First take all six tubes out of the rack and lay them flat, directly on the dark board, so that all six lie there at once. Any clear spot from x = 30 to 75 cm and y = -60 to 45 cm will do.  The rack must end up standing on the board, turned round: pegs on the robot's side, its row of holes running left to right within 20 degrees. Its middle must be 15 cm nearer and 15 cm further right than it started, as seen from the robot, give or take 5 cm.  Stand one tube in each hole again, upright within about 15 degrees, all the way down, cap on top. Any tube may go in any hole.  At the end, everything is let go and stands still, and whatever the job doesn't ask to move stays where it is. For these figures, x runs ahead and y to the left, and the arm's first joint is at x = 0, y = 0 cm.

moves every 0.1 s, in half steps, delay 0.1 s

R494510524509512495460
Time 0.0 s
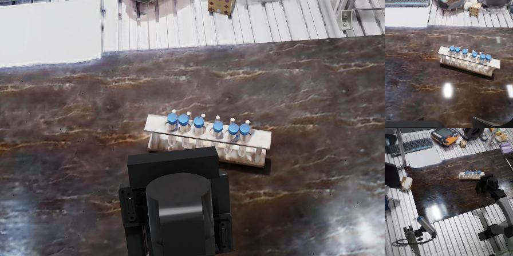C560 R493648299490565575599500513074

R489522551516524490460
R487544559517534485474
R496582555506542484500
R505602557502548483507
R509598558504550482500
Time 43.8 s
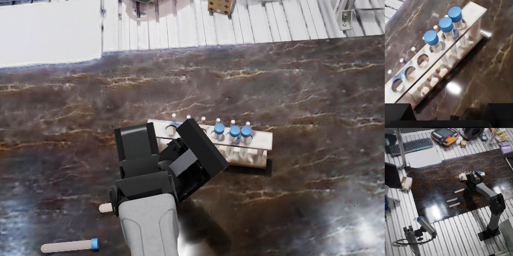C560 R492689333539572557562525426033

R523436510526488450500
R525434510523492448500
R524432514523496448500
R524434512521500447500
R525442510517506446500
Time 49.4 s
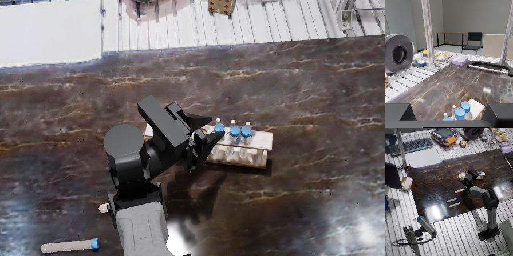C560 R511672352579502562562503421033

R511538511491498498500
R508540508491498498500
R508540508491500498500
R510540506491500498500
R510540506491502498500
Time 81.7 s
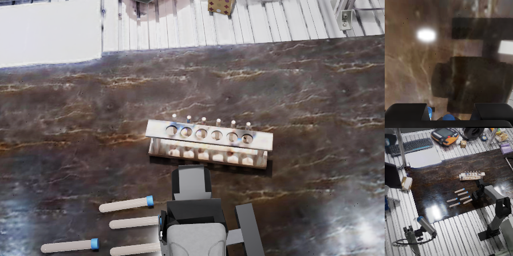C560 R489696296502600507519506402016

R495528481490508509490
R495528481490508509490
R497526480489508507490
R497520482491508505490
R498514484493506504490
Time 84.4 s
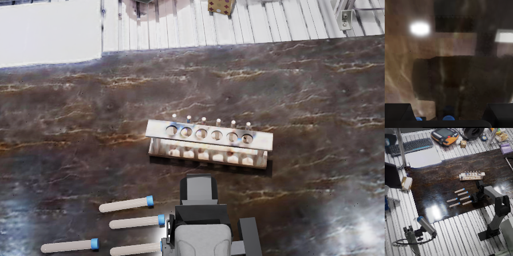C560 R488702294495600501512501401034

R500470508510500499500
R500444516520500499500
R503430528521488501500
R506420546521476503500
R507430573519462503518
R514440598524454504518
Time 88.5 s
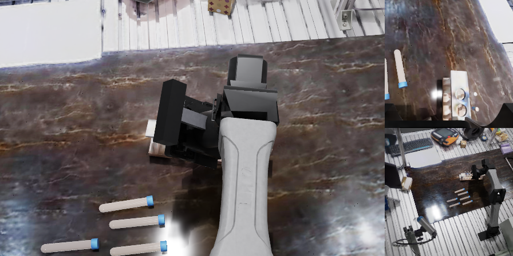C560 R499678345438572530514473595052

R505482542520492513500
R505482534517494510500
R504480530517496508500
R503478526514496505500
R504480524514498505500
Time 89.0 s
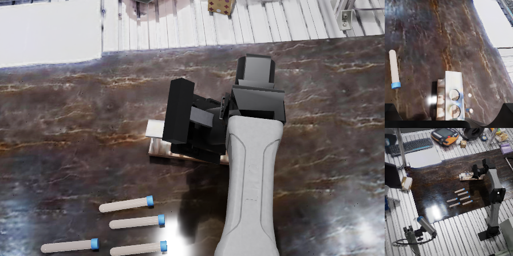C560 R499678347434568531513469594052

R504480522511498503500
R505484519509498504500
R505486517509498504500
R505492509
R501498504
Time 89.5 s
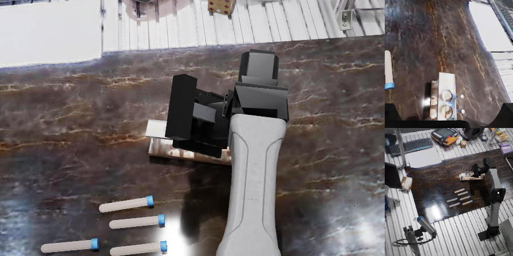C560 R500676350433566534513465593052

hold
hold
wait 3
R497510503498500499500
R495520505496500499500
R497532503491500498500
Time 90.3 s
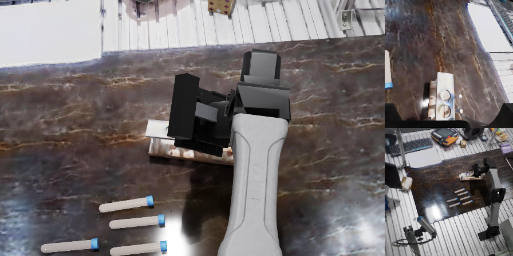C560 R500676351432565534513464593052

R495538497489500499500
R494536493489500499500
R494522493491500498500
R494520493491500498500
R495522495491500498500
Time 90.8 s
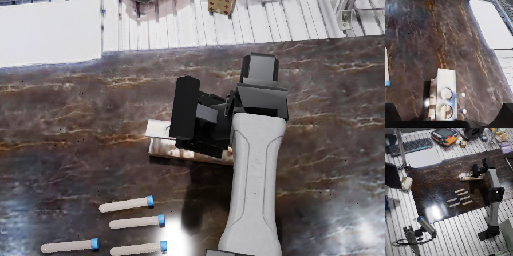C560 R500681352432566532513467594052

R495522497491500498500
R495524497491500498500
R495522497491500498500
R497518495493500498500
R497512495
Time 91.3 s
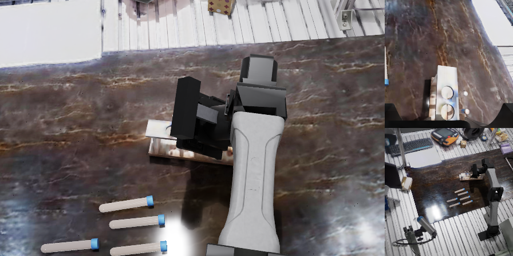C560 R500685353431566530513470595052

R496506493
R494506493
R494506493
R496506493
R498506494
R500506494
R498506494
R498504494
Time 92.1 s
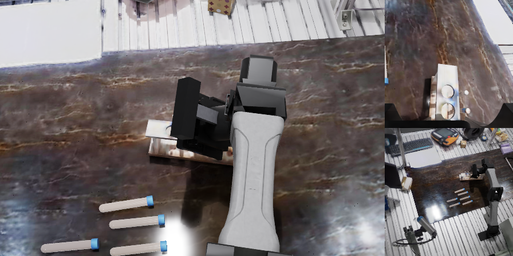C560 R500685353432567530513470595052

R497504495
R497504495
R497502497
R497502497
hold
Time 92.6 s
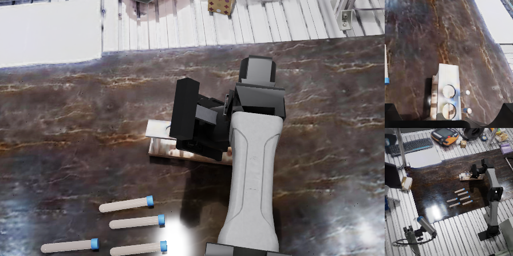C560 R500686352432568530513471595052

hold
hold
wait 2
R500498500501502502460
R500498500501502502460
R500496500501500502462
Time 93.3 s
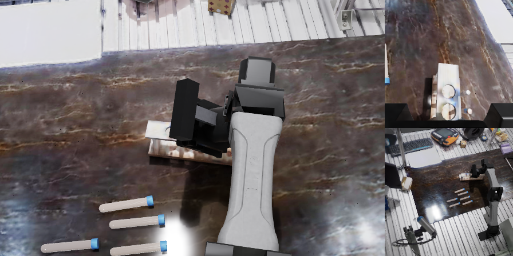C560 R500686352432568529513472595036

R499496498500500500467
R500496500500500500467
R500496500500500500467
R502482499502502501490
R502468501506502500490
R512462497502518501490
R519458495499534502490
R529450492498546501490
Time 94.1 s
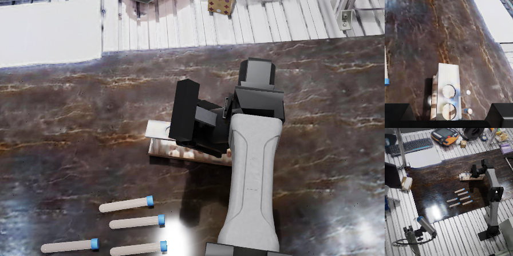C560 R500686352433567532516472595034

R535442493498552501490
R540440494500556500490
R540440495504558499490
R542444495504558499490
R544448494504558499490
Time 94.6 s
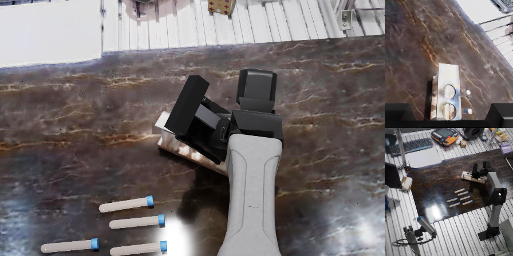C560 R505685350445569548545475586034

R545452498506558498490
R547452498506558498490
R549452497506558498490
R549450499508558498490
R549448499510558497490
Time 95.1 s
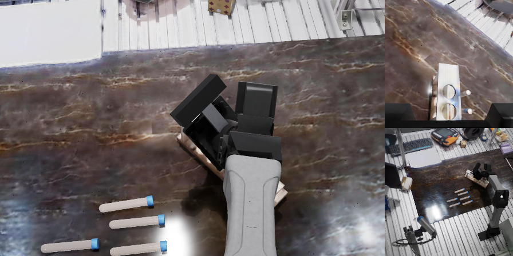C560 R511685348463570561569477568034

R551448499512558497490
R551448497512558497490
R549448499512558497490
R549448497511558495490
R551448497513560494490
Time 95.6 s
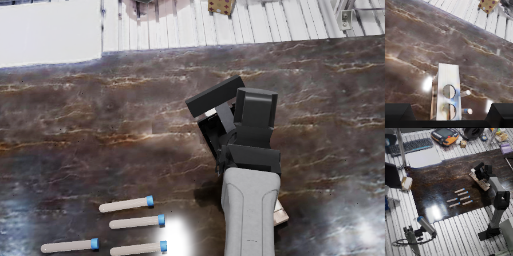C560 R519685346489572569590478538034

R550448495513560494490
R552450494513560494490
R554450494513560494490
R554450492513558494490
R551448490513558494490
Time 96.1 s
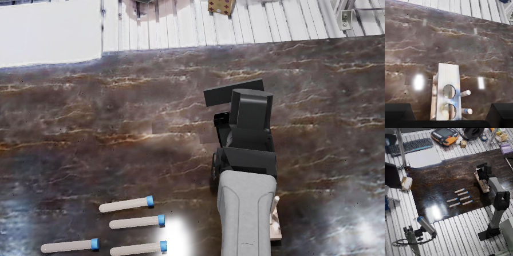C560 R526685344512572568597476508034

R551450489513558494490
R549448489513558494490
R551446490515560494490
R554444494515560494490
R553444498516560491490
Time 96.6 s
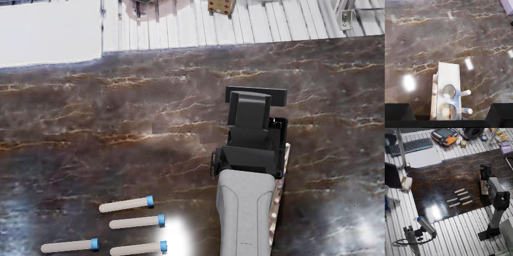C560 R533685338535574558594475475034

R554448502518560491490
R554460500516560491490
R553474496513560494490
R550480495511558495490
R550478495512558493490
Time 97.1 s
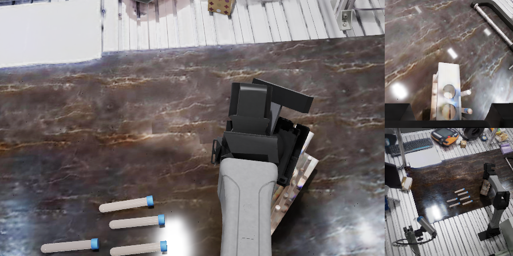C560 R539681333556572541577473442034

R552476494514560492490
R556480493516562491490
R556488491516562491490
R555496489516562491490
R549500491516556491490
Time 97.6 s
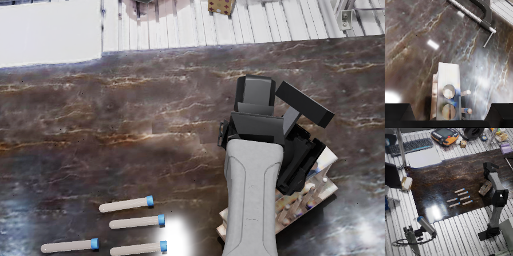C560 R545682327567572517552471420034

R542496501518544491490
R536492505516538490490
R534490503514534490490
R532492504514530492490
R533494501512530493490
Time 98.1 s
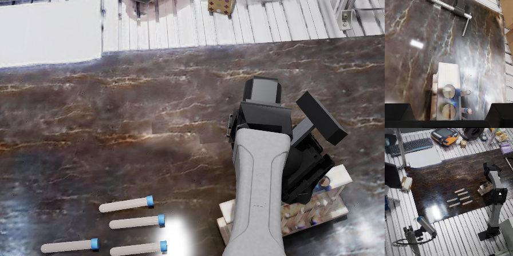C560 R548684323571570501530472409034

R530492504511522493490
R528496511511514493490
R524500514509508494490
R522502513507506494490
R523502510505504495490
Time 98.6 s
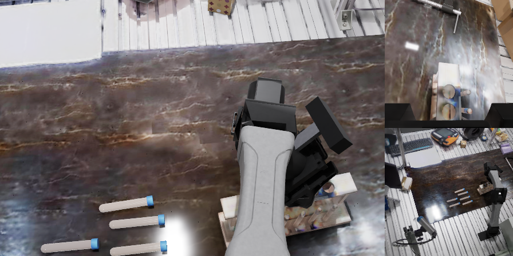C560 R549685322571570496521474406034

R523500510502504493490
R523500508500502494490
R522500506502502493490
R521496509503502495490
R519496507
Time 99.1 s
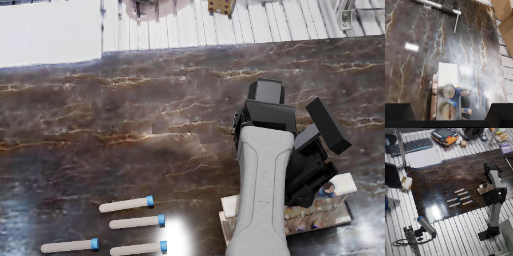C560 R549686323572570496520474405034

R516496506
R510496506
R505496505
R501496504
hold
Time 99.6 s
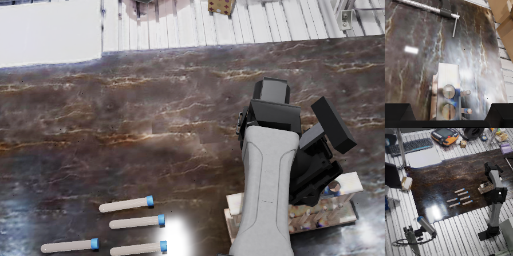C560 R552686323573568496518475405034

hold
hold
R498500501500500500515
R498500501500500500515
R498500501500500500514
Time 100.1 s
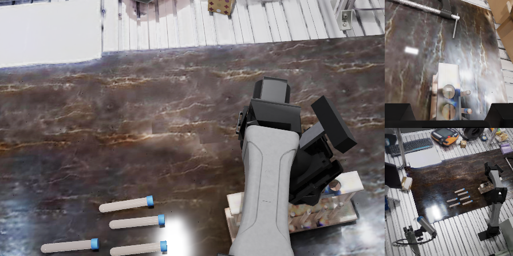C560 R552685324573568496518475405041

R496502499
R496504499
R496506499
R492486500502498501500
R490466503509498502500
R490442503515498500500
R490416503520498499500
R466410497523498502500
R441410489524496506500
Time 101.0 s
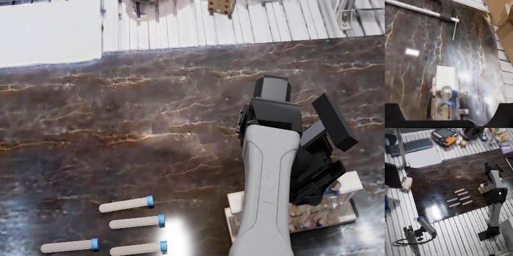C560 R553683324574567497517477404047

R424422481522496511494
R407446477519496516494
R402470472513496519500
R403482470511498520500
R405488470511500520500
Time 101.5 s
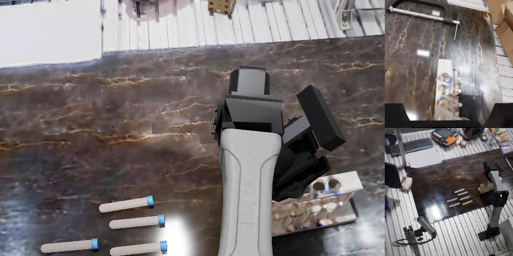C560 R541672322572570506521487403042

R407488469513500519500
R411492470515500519500
R421494469513502517500
R433494474512502515500
R453492479509502512500
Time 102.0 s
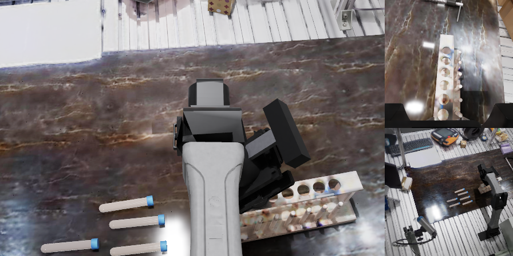C560 R526673318566574510523493403042

R459492480509502510500
R461492479509500510500
R459490480509500510500
R460488484509500510500
R463488485509500510500
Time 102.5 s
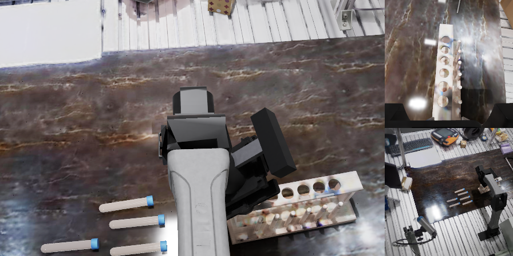C560 R521674317564576511522495403042

R464490483507500511500
R466490480506500509500
R468490482506500509500
R474488482506500509500
R479486485506500507500
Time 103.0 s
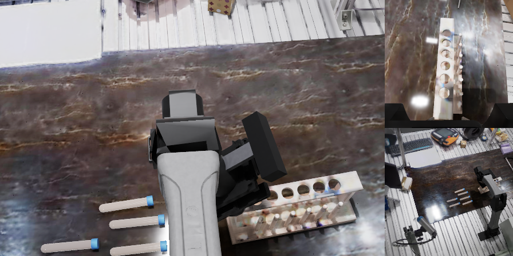C560 R517674316563577512522497403042

R482486486506498507500
R482486486506498507500
R482486486506498507500
R485486490505500505500
R490492494
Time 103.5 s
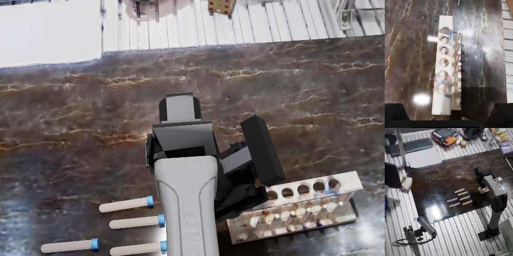C560 R516673315561578514523499403042

R497502497
R499506496
R501504498
hold
hold
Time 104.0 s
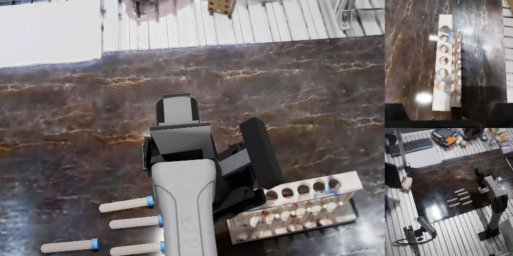C560 R515673314560578514522501402042

R481504482500500516500
R460508467502502531500
R441510456506502544500
R429510459509502549500
R427518459508502554500
R428528461506502554500
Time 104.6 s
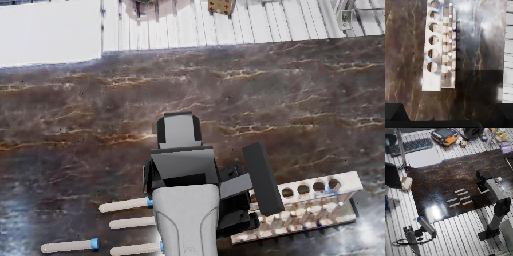C560 R506675307544589516521507402042

R432536464504502553500
R442536470502502547500
R454530475501502541500
R474516486501502529500
R481510491502504522500
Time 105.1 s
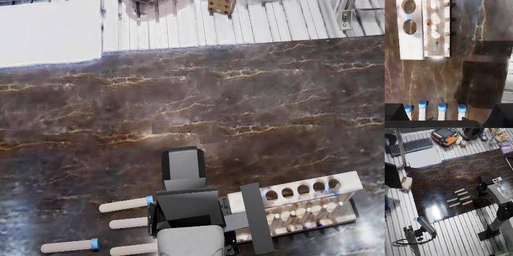C560 R494682300517597518518515403042

R484508494503504520500
R485510492503504518500
R490512492502504516500
R492510494502502514500
R493508496502504514500
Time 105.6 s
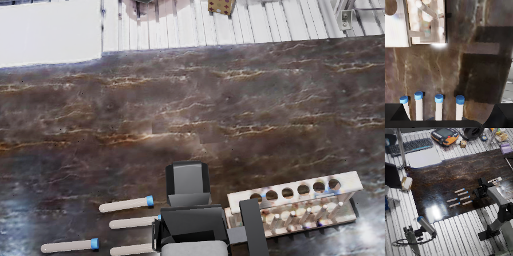C560 R490684298506598519516518403042

R493508496502504514500
R495506495501504512500
R499504498500502508500
R505500503
R508498506
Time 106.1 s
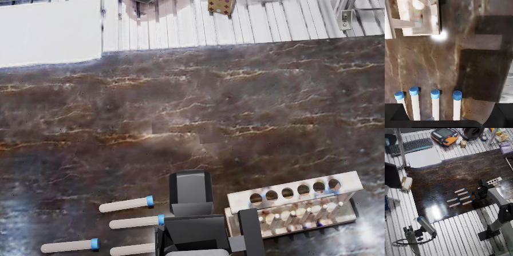C560 R488686296499598519514519403042

R510500506
R510498506
R507500504
R503500503
hold
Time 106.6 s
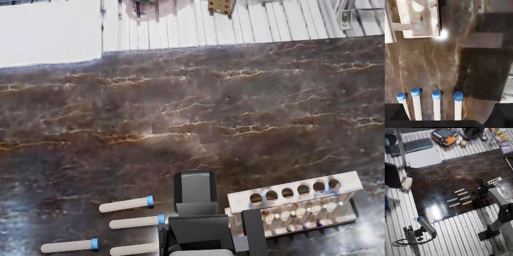C560 R489686296498598519513519403042

hold
R500526500491498498500
R499546498485496498500
R501556496481496499500
R500560494479496497500
R500552492481496499500
R500546492483496498500
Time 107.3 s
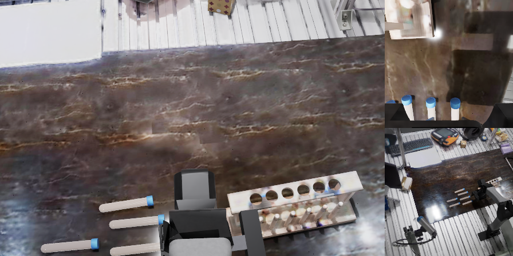C560 R489692295498599512513512402042

R500540494485496498500
R501534496487498499500
R501532496489498499500
R501530496489498499500
R500532494487498499500
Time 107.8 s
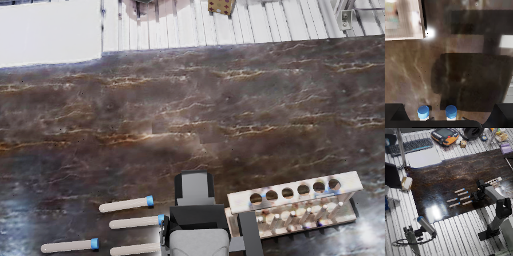C560 R489696294499600506514506401042

R500534494487498499500
R500528494489498499500
R499522496491498498500
R499518498494498500500
R499518498494498500500
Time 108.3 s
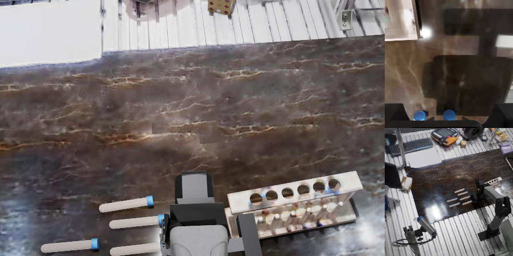C560 R489699294499600503514503401042

R499516498494498500500
R499516498494498500500
R500512500
R501504502
hold
R499498504
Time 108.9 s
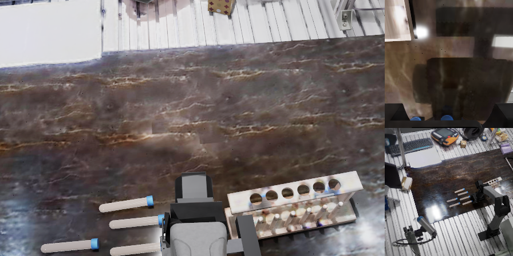C560 R489702293499600499514500401042

R499498504
R499496504
R499496504
R499498504
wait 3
R500500500500500500460
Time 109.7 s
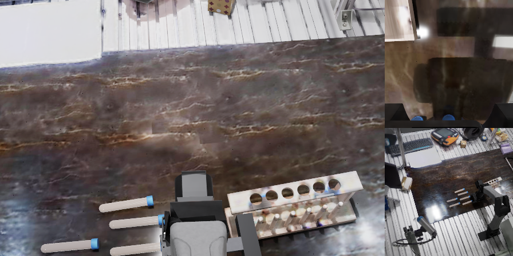C560 R489701294499600500514500401042

R500500500500500500460
R500500500500500500473
R500500500500500500485
R500500500500500500485
R500500500500500500485
R498476507508498500490
R497450511518498499490
R506428513528492495490
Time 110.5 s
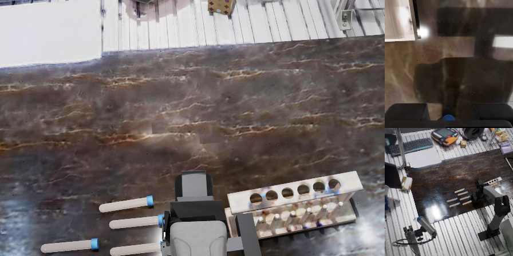C560 R489701294499600500514501401015

R516410512537484490490
R538410511541478483490
R555422506539476477490
R573436501534478472490
R579446493529478469490
